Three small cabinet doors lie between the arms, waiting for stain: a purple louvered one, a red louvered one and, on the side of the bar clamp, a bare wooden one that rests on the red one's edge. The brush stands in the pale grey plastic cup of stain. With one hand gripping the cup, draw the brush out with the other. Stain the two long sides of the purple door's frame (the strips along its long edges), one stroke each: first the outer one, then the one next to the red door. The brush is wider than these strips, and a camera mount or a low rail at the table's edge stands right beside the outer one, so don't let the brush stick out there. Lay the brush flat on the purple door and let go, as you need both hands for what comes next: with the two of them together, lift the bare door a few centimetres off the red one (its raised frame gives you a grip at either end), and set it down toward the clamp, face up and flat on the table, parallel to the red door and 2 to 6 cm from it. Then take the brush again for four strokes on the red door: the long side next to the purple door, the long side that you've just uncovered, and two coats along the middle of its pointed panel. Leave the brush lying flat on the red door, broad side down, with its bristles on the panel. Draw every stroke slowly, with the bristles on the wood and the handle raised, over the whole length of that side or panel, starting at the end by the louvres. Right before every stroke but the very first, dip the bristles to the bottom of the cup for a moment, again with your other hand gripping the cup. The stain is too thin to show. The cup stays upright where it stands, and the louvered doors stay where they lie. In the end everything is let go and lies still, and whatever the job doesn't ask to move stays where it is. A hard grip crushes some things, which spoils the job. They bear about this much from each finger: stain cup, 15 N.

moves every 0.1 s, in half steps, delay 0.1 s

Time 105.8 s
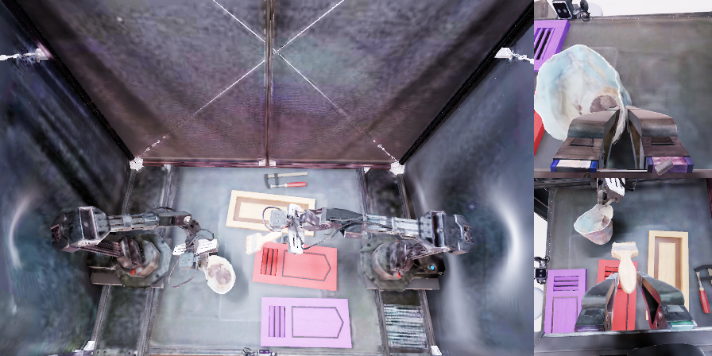C565 R510751315437578498502504600027 L447788292520577439598484513005

R527516521498510515490
R520522514499508514490
R515532511499508514490
R509524508501506513490
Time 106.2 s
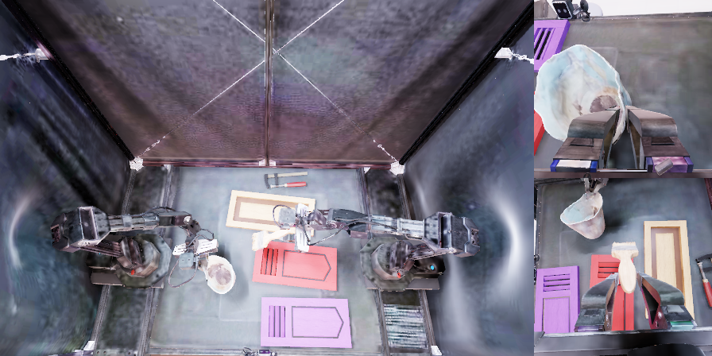C565 R514760317436577500506505600027 L447788292520577439598484513005

R507520507501506513490
R505520509502506511490
R502518509501506510490
R501514507502506509490
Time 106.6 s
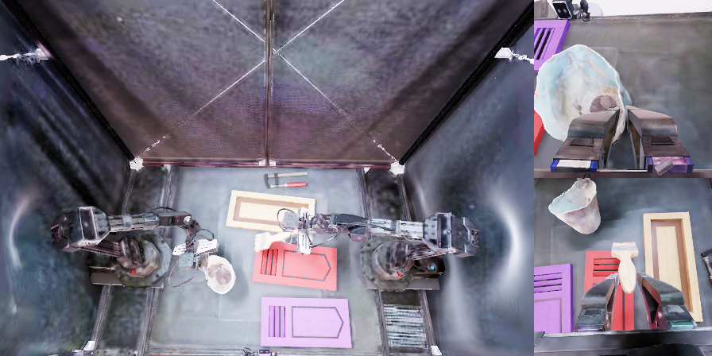C565 R517770318434575502508504600027 L447788292520577439598484513005

R498502507501506510490
R497496505501504510490
R497494503500504508490
R497494503501504507490
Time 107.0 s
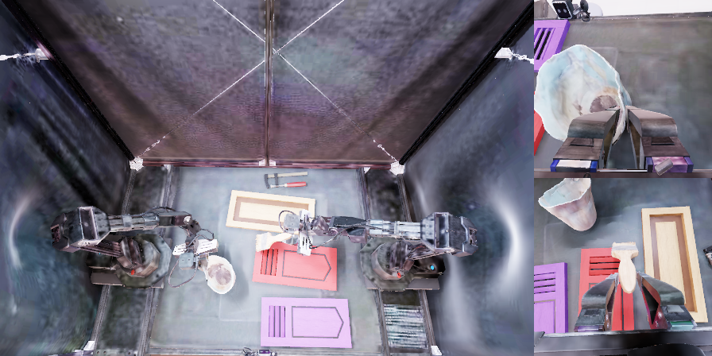C565 R518774319434575504510504599027 L447788292520577439598484513005

R496492504501504507490
R494494502501502507490
R494494502500504508490
R496490501501504507490
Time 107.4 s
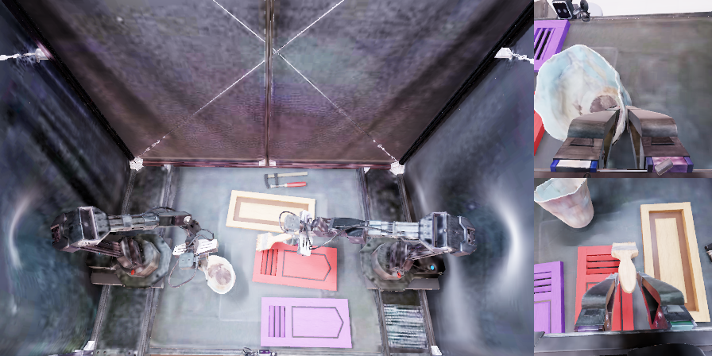C565 R518777319434575505511503599027 L447788292520577439598484513005

R494484502501502507490
R492478500500502508490
R493478498500502508490
R494480500500500508490
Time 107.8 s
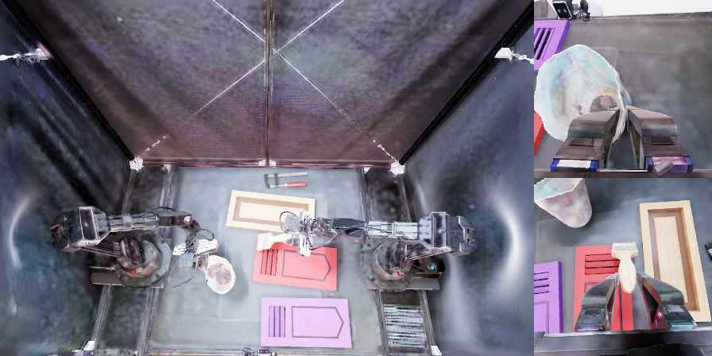C565 R518778320434575505511503599027 L447788292520577439598484513005

R493478498501500507490
R494480500501502507490
R494482500
R496486498
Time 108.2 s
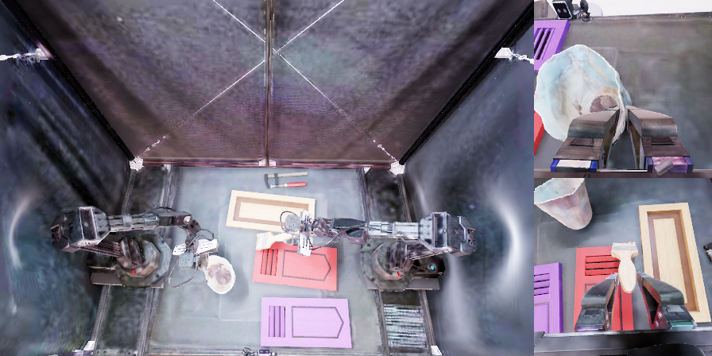C565 R518776320433574506512503599027 L447788292520577439598484513005

R497492497
R499496499
R499496499
hold
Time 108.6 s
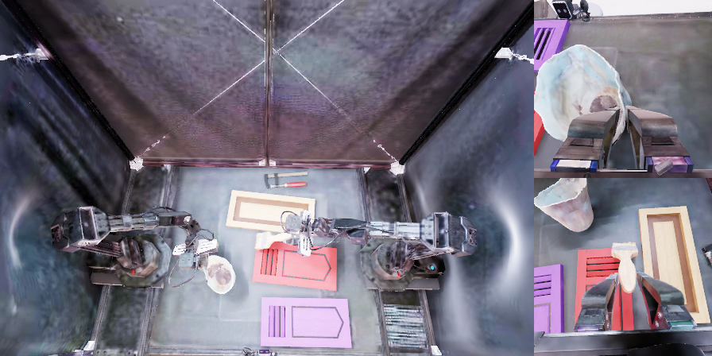C565 R518775319432573506512503599027 L447788292520577439598484513005

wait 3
R497502500499500499490
R497506500
R497512500498500494490
R496516501498500494490
R499520501499500493490
R497518500499500493490
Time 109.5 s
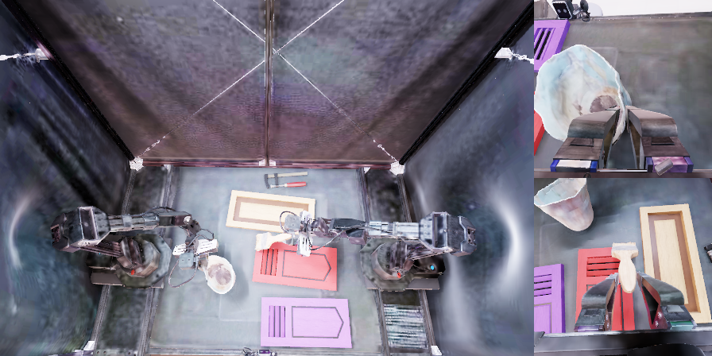C565 R517776319433574505512504599027 L447788292520577439598484513005

R506512500499500493490
R513508499499498493490
R524506497499498493490
R537504496499498490490
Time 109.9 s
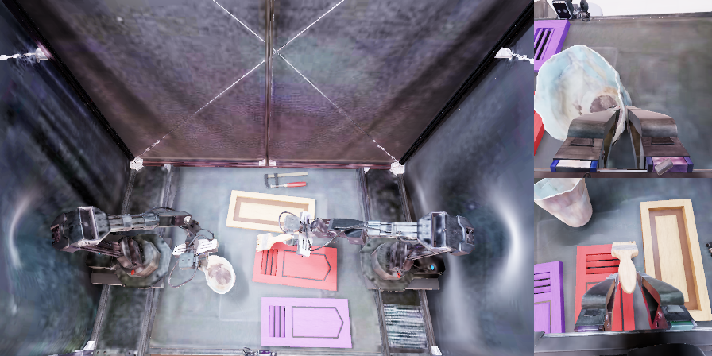C565 R518778319435576505512504599027 L447788292520577439598484513005

R544506498499498487490
R548508500499500487490
R549508501496502487490
R551510503498502486490
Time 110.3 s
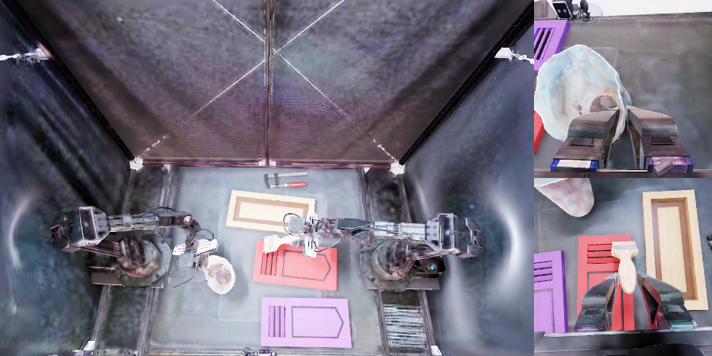C565 R525777318439579503510503599027 L447788292520577439598484513005

R551510503498502486490
R552514502498500486490
R552514502498500486490
R551514500497500484490
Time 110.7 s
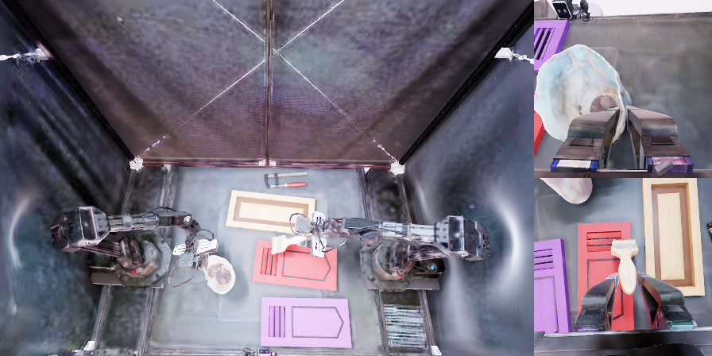C565 R532776317444583503510504599027 L447788292520577439598484513005

R551514500498500483490
R551516500499500484490
R551516500498502486490
R551514500498502486490
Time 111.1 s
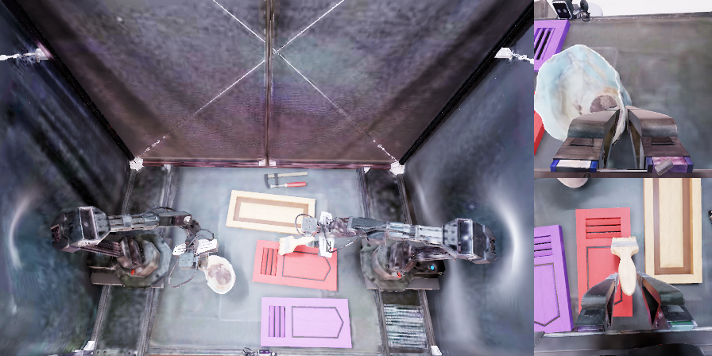C565 R539776316449586502509503600027 L447788292520577439598484513005

R552516499497502484490
R552514499497502484490
R552514499498502486490
R552516499498502486490
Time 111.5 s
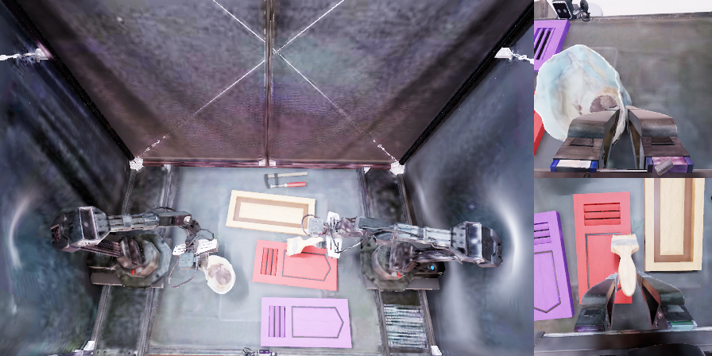C565 R547776316454589502510503599027 L447788292520577439598484513005

R551516500498500486490
R551516500497502484490
R551514497497502484490
R551514497498500486490
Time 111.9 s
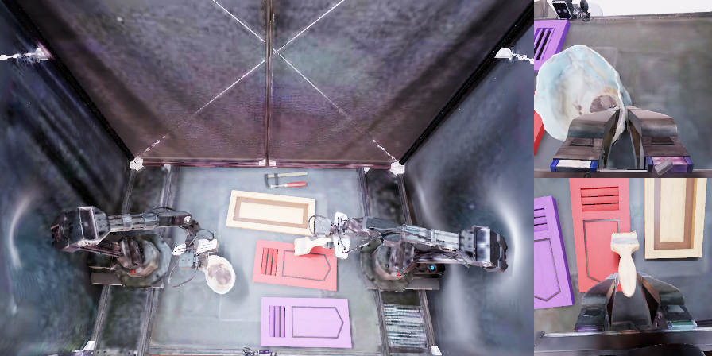C565 R555776315459591501510503599027 L447788292520577439598484513005

R551516497498500486490
R550516499498500486490
R550514499498500486490
R551516497497500484490
